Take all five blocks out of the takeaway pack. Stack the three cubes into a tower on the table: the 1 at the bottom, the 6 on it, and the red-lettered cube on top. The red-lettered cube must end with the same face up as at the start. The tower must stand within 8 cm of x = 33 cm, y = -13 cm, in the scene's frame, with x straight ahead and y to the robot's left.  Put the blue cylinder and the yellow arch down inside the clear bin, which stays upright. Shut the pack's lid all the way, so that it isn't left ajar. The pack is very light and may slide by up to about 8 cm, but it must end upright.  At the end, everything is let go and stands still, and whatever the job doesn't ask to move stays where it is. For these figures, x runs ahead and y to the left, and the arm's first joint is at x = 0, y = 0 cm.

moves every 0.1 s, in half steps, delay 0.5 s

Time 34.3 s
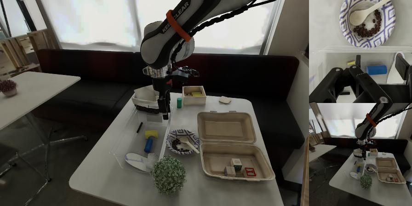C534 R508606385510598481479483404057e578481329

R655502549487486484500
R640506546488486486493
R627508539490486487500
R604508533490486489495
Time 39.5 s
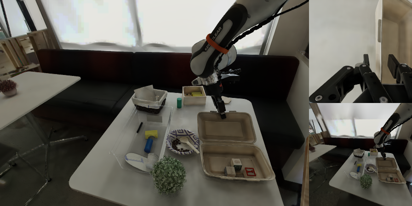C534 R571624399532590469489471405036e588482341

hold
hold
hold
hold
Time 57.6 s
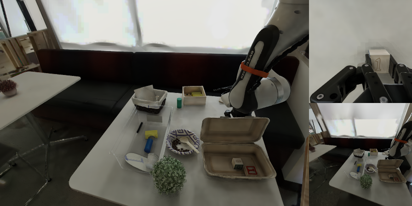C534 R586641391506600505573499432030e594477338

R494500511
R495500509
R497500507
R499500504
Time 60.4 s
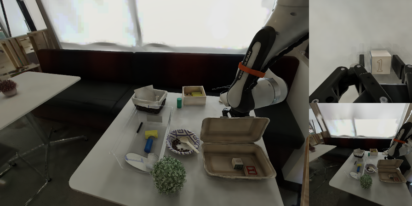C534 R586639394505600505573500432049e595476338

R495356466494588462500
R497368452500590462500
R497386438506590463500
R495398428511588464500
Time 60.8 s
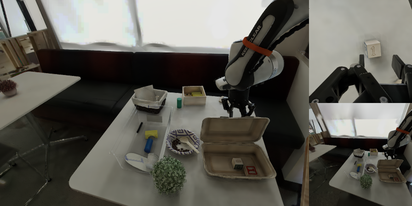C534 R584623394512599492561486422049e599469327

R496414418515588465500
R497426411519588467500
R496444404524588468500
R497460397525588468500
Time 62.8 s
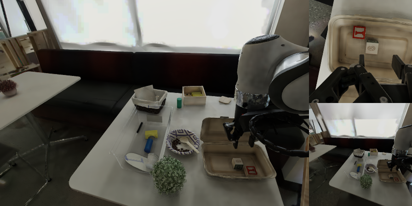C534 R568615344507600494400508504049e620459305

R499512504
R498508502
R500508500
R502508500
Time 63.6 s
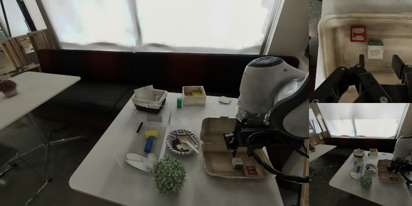C534 R569626345506600499401506510049e606462312

hold
hold
hold
hold
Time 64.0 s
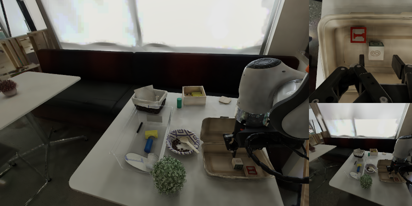C534 R569627345507600498401507511049e604463312

R500514500507498503500
R500530500513498504500
R504546499517500504500
R507560495517500504500
R506562497517500504500
R507562503515498504500
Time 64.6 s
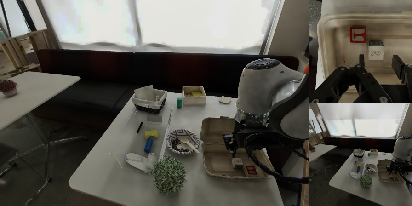C534 R568627345507600499401507511049e602464313

R507552509512498502500
R510542515510500500500
R507524519508500501500
R501512520508500501500
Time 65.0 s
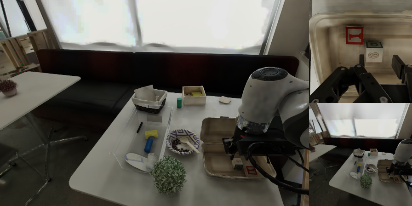C534 R568633344503600507401502511049e593468314

R500502516506500499500
R498498514
R498494512
R500494512
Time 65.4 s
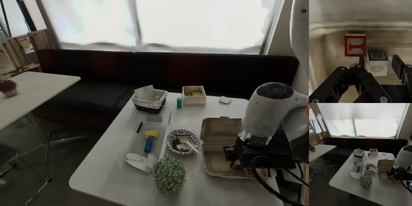C534 R569640344502599511401501510049e580474314

R501496508
R503498504
hold
hold
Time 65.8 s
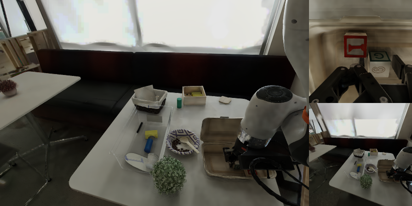C534 R569641345502599512400500510049e577477314

R504500499
R504500499
hold
hold
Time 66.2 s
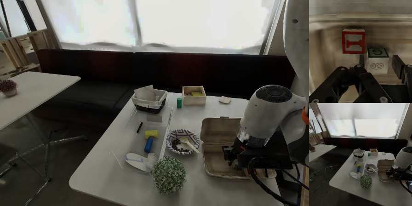C534 R568641346502599513401500510049e577476313

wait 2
R502498500500500500460
R502498500500500500460
R502498500500500500460
R500498500500498500463
R500498500500498500469
R500498500500500500469
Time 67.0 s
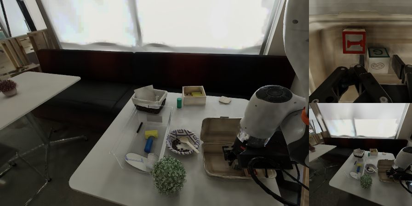C534 R569641346502599513401501511047e576477313

R500498500500500500469
hold
hold
hold
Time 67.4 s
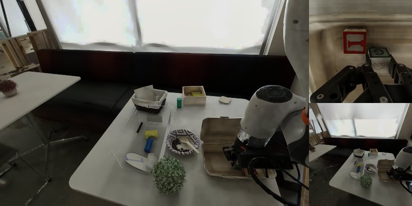C534 R569641346502599514401501511030e576476313

hold
R499480496494500499490
R499462492489500496490
R497440490483500494490
R490422489479500495490
R487408492477498497490
R488398500477494497490
R495378505473478494490
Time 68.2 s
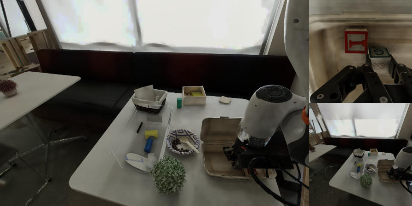C534 R570640346504599513401502511030e579475313

R501366504468462491490
R501354510463444494490
R505348517461430498490
R511352531460422504490
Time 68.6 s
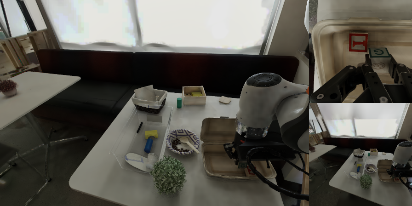C534 R570633343509600502401509510030e596467315

R514358542461418510490
R519374556464418516490
R518388564466416519490
R520410578469416523490
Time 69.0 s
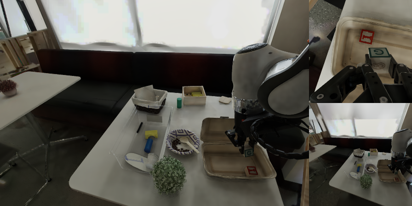C534 R571612343518597484403515482030e617460305

R520428590473416524490
R521454602478416526490
R523474612482416525490
R526504615485418524490
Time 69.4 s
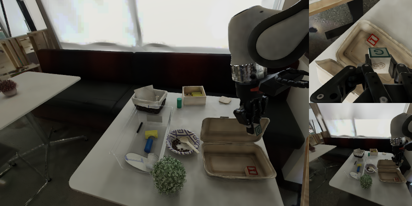C534 R574592348520594472420500440030e629459300

R528524619489418524490
R528548615493418523490
R523566614498420527490
R518584606502422528490
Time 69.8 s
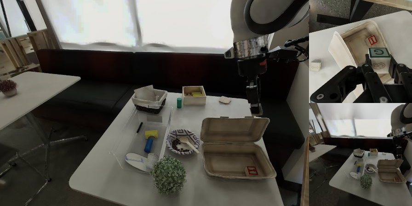C534 R577582359516593467455477414030e631459302

R515596601505424532490
R514604593509428533490
R515610587513430532490
R520614578519434532490
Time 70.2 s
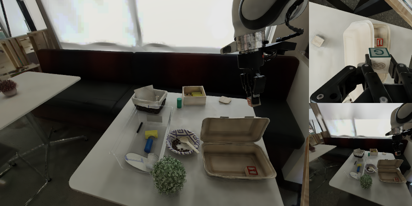C534 R581585370514593467494467406030e627459307

R523616569523438531490
R523616557527450528490
R519614548530458526490
R516602536525472516490e449536564
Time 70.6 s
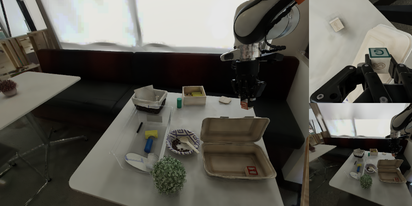C534 R582597381507596471538471412030e618461314

R514590528517484507490e455538563
R512568525512492500490
R508552525508496499490
R506534523506500497490
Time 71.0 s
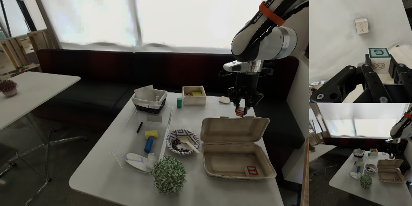C534 R583612389494598481567490426030e609464321

R502522524506500497490
R502514526506502497490
R502512526506502497490
R502512526506502497490
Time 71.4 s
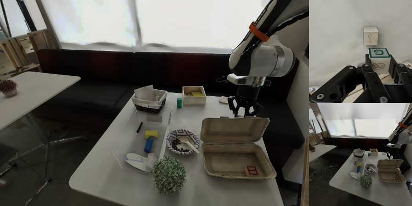C534 R584624389489599487574499433030e604467327

R504512526506502497490
R503512522
R502510514
R501508508
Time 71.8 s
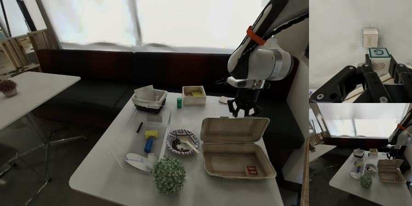C534 R585626389490599487575499433030e602469329

R500504502
R498500500
hold
R498496498
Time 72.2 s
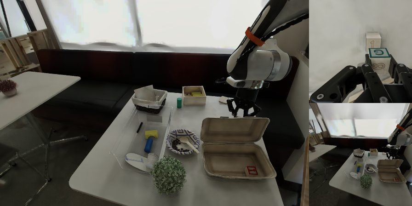C534 R585627392491599490574500433030e602469330

R500496498
R500496498
R500496498
R500496498
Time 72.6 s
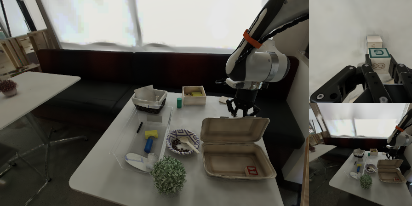C534 R585628393491599490574500433030e601470331

R500496498
R500496498
R499508496
R499518496
R499522496500498500490
R503528495
R506532497
R508532499500494500490
R506528501500494500490
R507528503500494500490
R505528505500494500490e503516530
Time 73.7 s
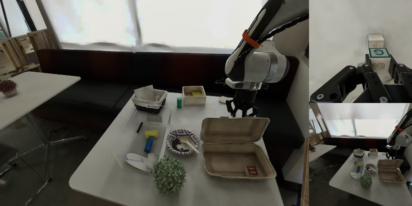C534 R584629392490599490573500432030e600471332

R503526506500494500490e504514530
R505520505500494500490
R507516507500494498490
R505512507500492498490
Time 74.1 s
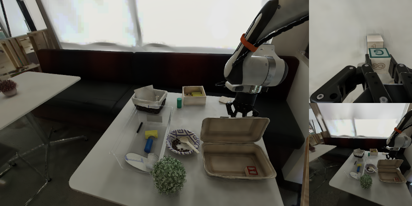C534 R584631391490599490573500431030e600472333

R505512505502492498490
R505512503500492498490
R507510503500492498490
R507508503500494498490
